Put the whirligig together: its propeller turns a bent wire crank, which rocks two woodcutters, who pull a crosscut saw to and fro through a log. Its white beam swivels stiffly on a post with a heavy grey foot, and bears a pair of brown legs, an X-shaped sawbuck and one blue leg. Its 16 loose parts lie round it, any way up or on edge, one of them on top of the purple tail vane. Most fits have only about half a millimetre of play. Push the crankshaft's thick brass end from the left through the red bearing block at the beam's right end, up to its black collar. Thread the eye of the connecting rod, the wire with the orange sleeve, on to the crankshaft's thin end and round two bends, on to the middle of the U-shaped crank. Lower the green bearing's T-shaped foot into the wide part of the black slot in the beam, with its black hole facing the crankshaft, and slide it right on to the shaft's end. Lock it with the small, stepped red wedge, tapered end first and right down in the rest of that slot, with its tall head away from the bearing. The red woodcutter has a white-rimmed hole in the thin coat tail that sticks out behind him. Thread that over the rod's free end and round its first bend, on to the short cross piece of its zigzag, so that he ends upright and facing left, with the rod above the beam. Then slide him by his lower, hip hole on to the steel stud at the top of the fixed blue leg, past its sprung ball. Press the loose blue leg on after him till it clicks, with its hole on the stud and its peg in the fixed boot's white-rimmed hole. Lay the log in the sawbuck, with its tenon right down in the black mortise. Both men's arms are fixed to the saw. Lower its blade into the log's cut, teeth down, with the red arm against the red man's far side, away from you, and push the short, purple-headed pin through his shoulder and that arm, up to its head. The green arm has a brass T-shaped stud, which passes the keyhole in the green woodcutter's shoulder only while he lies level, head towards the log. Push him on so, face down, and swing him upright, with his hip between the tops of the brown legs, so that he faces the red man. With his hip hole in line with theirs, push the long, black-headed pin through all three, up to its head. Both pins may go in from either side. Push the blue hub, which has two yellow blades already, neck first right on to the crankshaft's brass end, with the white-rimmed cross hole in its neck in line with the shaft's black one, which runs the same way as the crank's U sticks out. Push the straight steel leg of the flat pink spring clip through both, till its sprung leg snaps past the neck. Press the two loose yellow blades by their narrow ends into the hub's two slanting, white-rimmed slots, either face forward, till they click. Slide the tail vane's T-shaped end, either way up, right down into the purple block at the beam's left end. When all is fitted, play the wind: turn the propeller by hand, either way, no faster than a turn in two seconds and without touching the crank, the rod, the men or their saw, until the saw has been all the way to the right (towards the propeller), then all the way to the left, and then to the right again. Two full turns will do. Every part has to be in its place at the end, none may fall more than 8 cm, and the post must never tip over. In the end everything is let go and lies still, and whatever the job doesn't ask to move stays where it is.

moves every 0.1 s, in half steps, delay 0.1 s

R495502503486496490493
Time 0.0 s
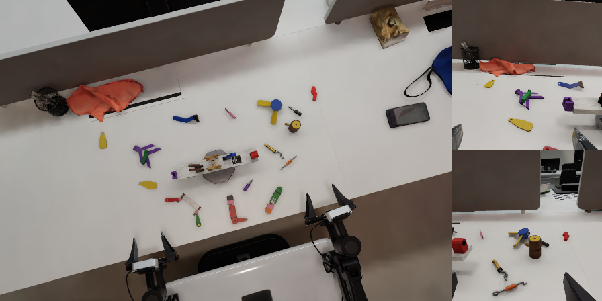C581 R573792266467502594594506533088 L434794229478501598597493522088

R490506505471492477493
R483504510457484467485
R480510511448480462488
R477518514444474463482
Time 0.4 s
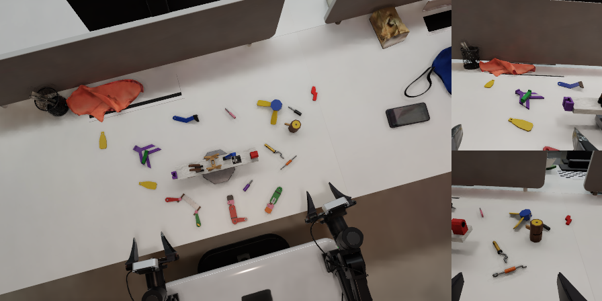C581 R571792268464532588592498538071 L434794229478501598597493522088

R477522514441472465487
R477526516442468471482
R478526519443466475488
R478530519442466483483
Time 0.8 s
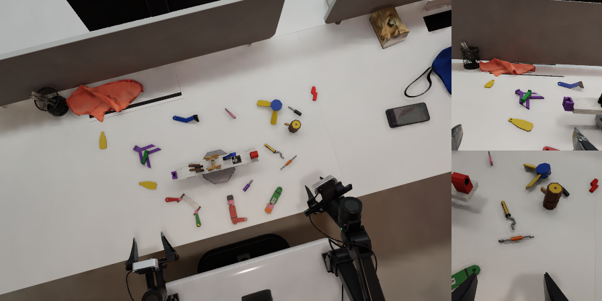C581 R568797273462569562584498554049 L434794229478501598597493522088

R478530519441466487488
R477532523442466492482
R476534524445466497487
R473538536449470502487
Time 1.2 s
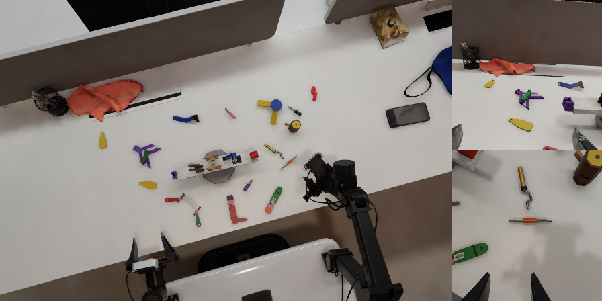C581 R565803280459588525573515567028 L434794229478501598597493522088

R470538546453474505493
R468546555458478509500
R465554557460480509500
R468562547462482508500
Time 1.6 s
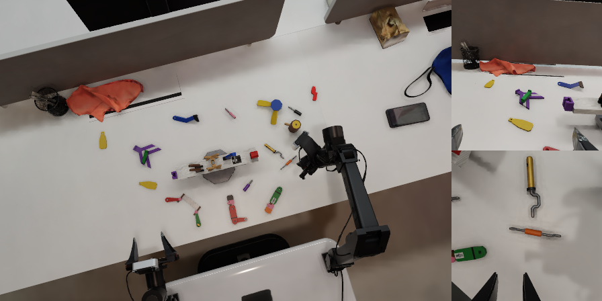C581 R560813294456590495563535570021 L434794229478501598597493522088

R469564537466484509500
R474548518473488509500
R479534507479492509500
R487510496488496507500
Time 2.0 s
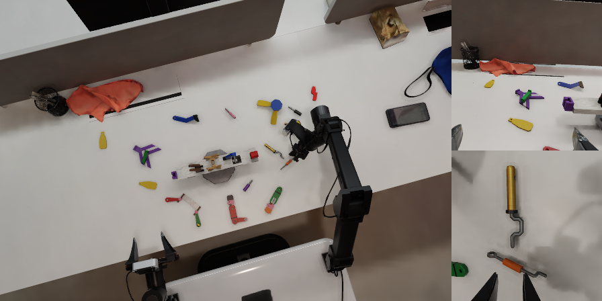C581 R557825301455587478557547568021 L434794229478501598597493522088

R490498493492498506500
R490490491496500505500
R490490491496500505500
R493492490496500505500
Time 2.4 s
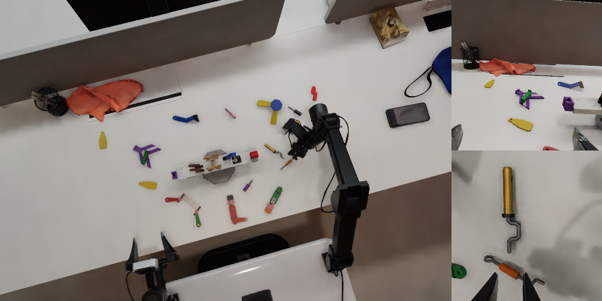C581 R556826301455586476556548567021 L434794229478501598597493522088

R492490491496500505500
R494492492
R497492495
R499494498
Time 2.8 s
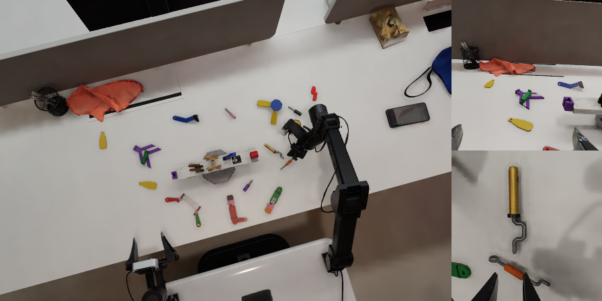C581 R555825300453585475555550566021 L434794229478501598597493522088

hold
hold
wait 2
R494512498
R487524496
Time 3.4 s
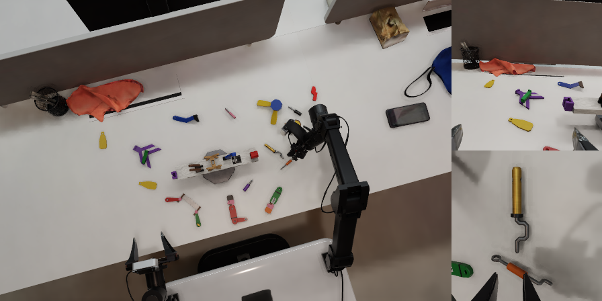C581 R555825300453585475555550566021 L434794229478501598597493522088

R484528498
R486524498
R490522499
R490522499
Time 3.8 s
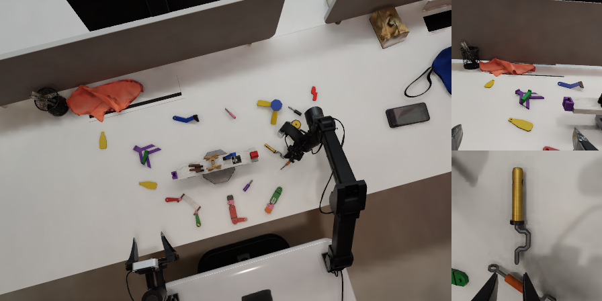C581 R553829299453585474554550567021 L434794229478501598597493522088

R491514502
R494514500
R494516498
R494516498
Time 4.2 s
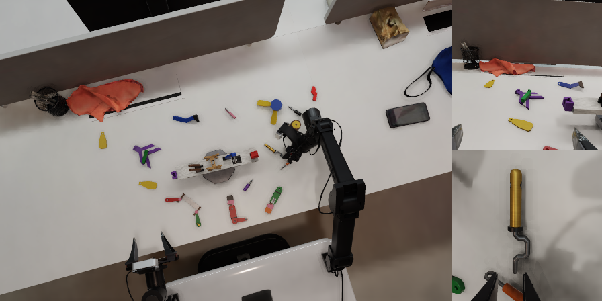C581 R552831298453585475554550567021 L434794229478501598597493522088

R492514500
R492516498
R494514498
R496510501
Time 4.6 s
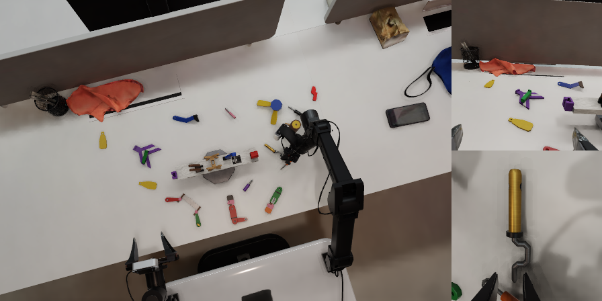C581 R550833298453585475554550568021 L434794229478501598597493522088

R498506501
R500506500
R500506500
R499506502
R500504500
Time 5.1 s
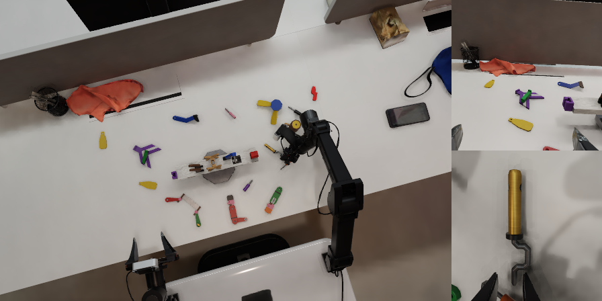C581 R550833298453585475554550567021 L434794229478501598597493522088

R500504500
hold
hold
hold
hold
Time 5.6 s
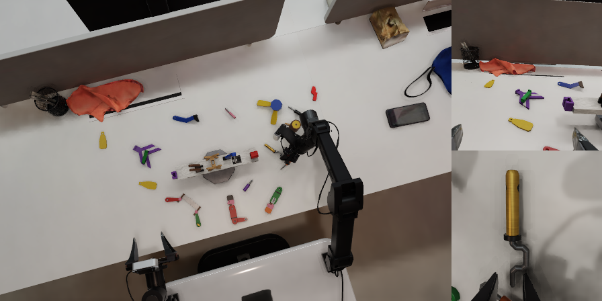C581 R550834298453585475555550567021 L434794229478501598597493522088

hold
R500500500498500499479
R500500500498500499479
R500500500500500500491
hold
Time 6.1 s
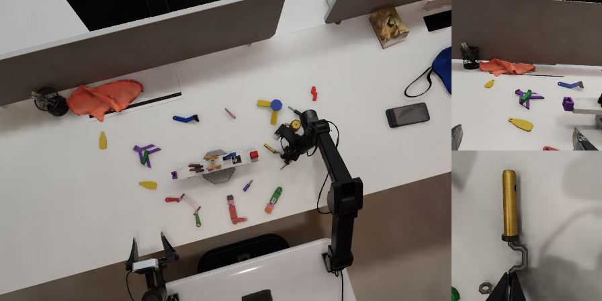C581 R550834298453585475555550567004 L434794229478501598597493522088

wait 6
R501482498
R502462499
R500452500
R499450502
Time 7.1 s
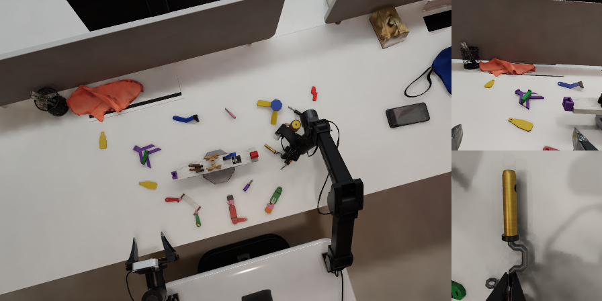C581 R550830298453585475555551566004 L434794229478501598597493522088

R500470500
R500484500
R499492502
R499494502
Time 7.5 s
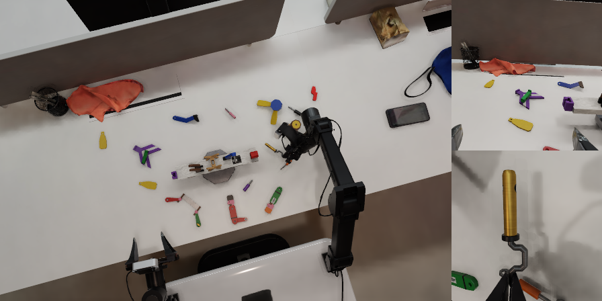C581 R550827298453585474555551566004 L434794229478501598597493522088

R499494502
R499494502
R499494502
hold
hold
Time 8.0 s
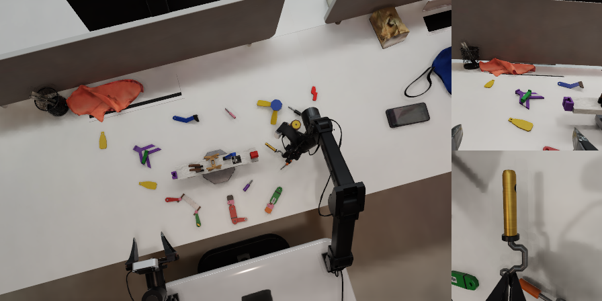C581 R550826298453585475555550566004 L434794229478501598597493522088

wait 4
R513480489
R525462478
R544432456
R559418440
R564410421497500497497
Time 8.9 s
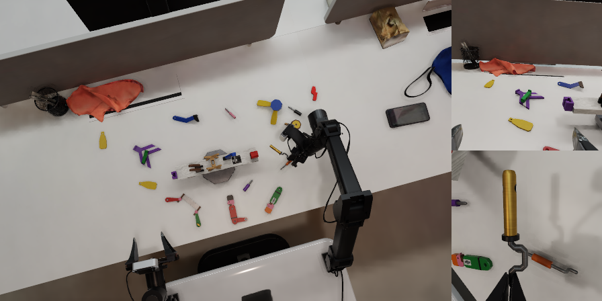C581 R557814291453585476555550567004 L434794229478501598597493522088

R563412410495500495497
R538466434498510470497
R512518466502520449497
R483556510516534438497
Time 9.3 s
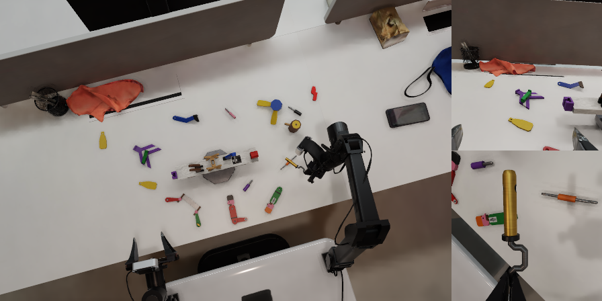C581 R564804278465591478564541565004 L434794229478501598597493522088

R473562538528546437497
R462550554542558448497
R456538558552564457497
R449518556560566473497
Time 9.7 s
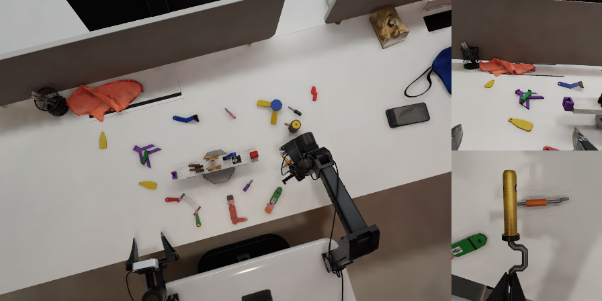C581 R556814284496600504588501547004 L434794229478501598597493522088

R441506554565566483497
R437490546568566501497
R434480541570566510497
R433468531570562524497
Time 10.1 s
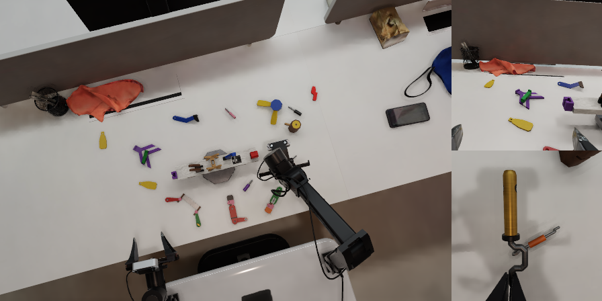C581 R543814290509591540598486510004 L434794229478501598597493522088

R433462523570560532497
R437454511567556542497
R439448503565554548497
R444444492561550557497
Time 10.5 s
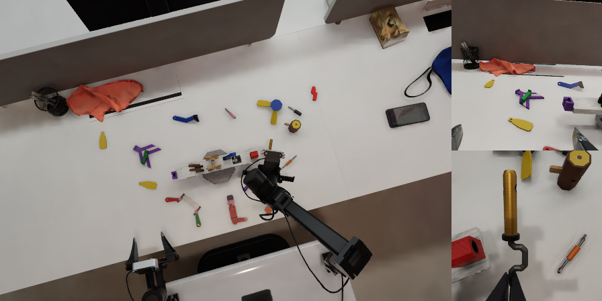C581 R529807290507572569597511479004 L434794229478501598597493522088

R449442483559548563497
R455440475555544568497
R459438468555542570497
R469438462549538574497
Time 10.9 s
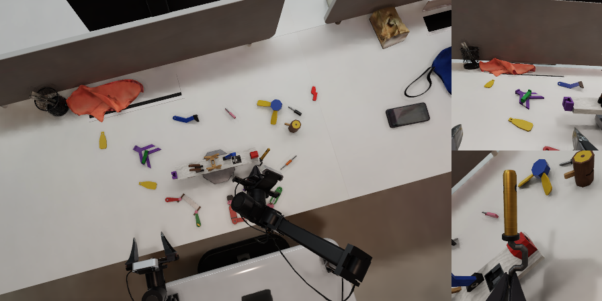C581 R519798283502549587578554468004 L434794229478501598597493522088

R475440455546536578497
R483442449541532581497
R489446443539530582497
R488462453535528581497
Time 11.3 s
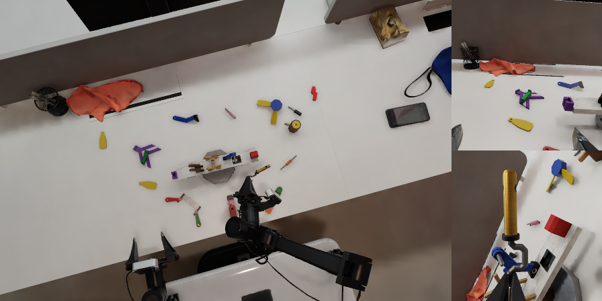C581 R513789273499527596538589475004 L434794229478501598597493522088

R483476464530526577497
R459526511519518551497
R440568551511512526497
R443584569505506510497
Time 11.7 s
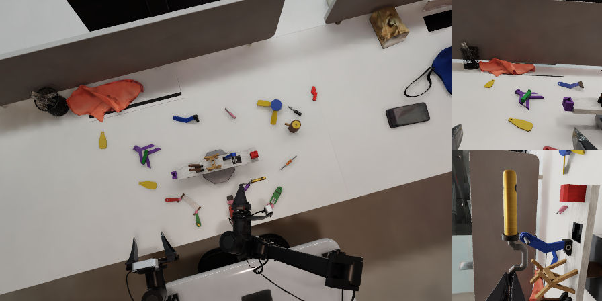C581 R505793272501515599505599485004 L434794229478501598597493522088

R454572566505504505497
R469550549505502505497
R481540536
R490530528505504504497
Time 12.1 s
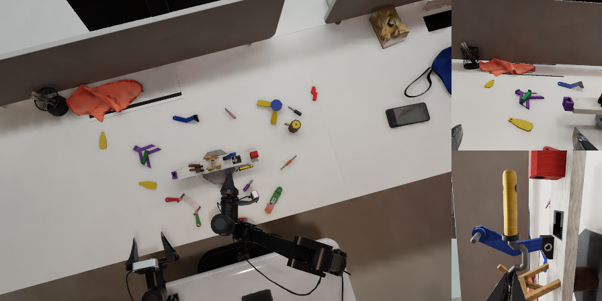C581 R498805282501515599503599485004 L434794229478501598597493522088

R493530525
R498526529
R499520531
R501514534
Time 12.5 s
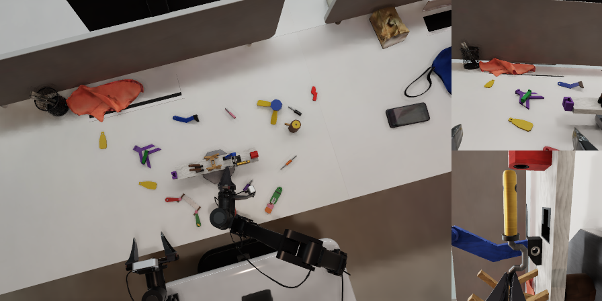C581 R497810288502514599503599486004 L434794229478501598597493522088

R499514531
R501510519
R504506509
R503502503
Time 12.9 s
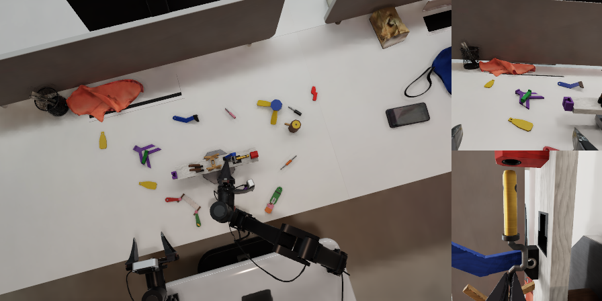C581 R496812291502514599503599486004 L434794229478501598597493522088

R504502501
R506502502
R506504502
R506502502
R506502502
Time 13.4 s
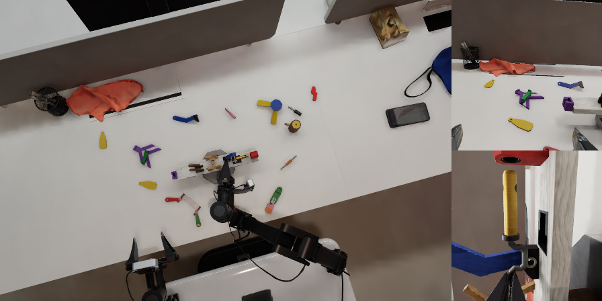C581 R496812291502513599502599487004 L434794229478501598597493522088

R504500501
hold
hold
hold
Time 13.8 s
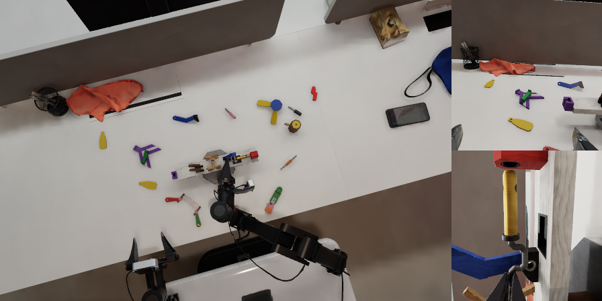C581 R497812292503513599502599487004 L434794229478501598597493522088

R502500501
R504500501
R504502501
R504500499
R504500499
R504498501
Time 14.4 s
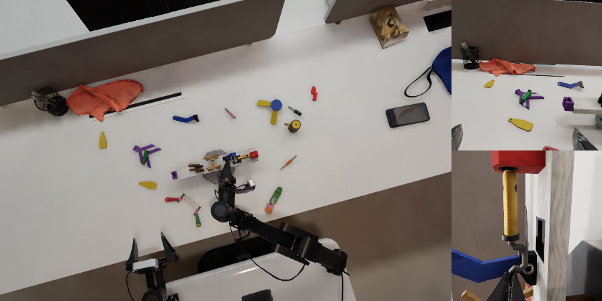C581 R498812292503513599502599487004 L434794229478501598597493522088

R504496501
R504496501
R504496501
R506496502
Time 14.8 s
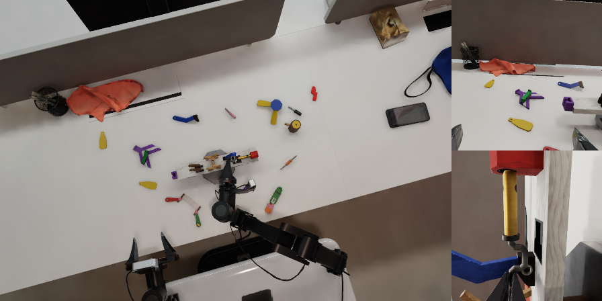C581 R498813292503513599502599487004 L434794229478501598597493522088

R508496502
R508496502
R508496502502502501497
R508496502
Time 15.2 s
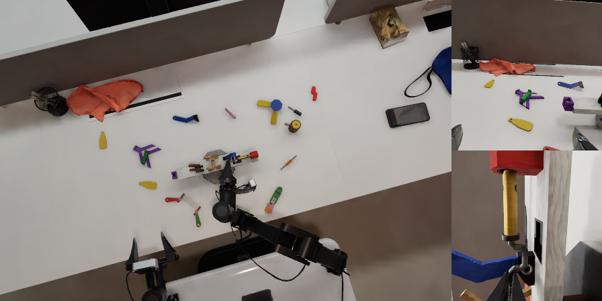C581 R498812291502513599502599487004 L434794229478501598597493522088

R508496502
R506498502
hold
hold
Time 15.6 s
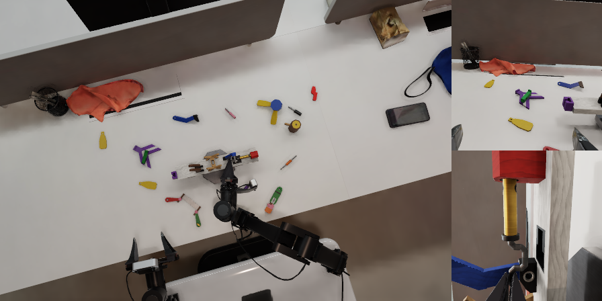C581 R499812292504512599502599488004 L434794229478501598597493522088

hold
R502498499
R504498499
R506498500
R506500500
R506500502
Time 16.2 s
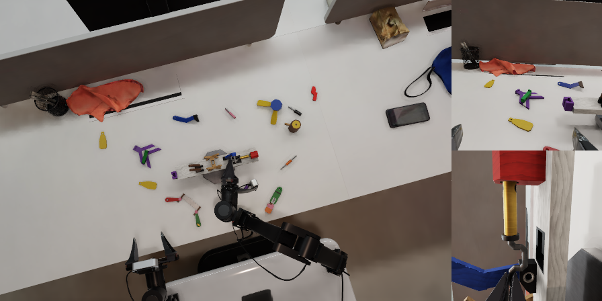C581 R500812292503512599502599488004 L434794229478501598597493522088

R508500502
R509500505
R507500504
R505498504
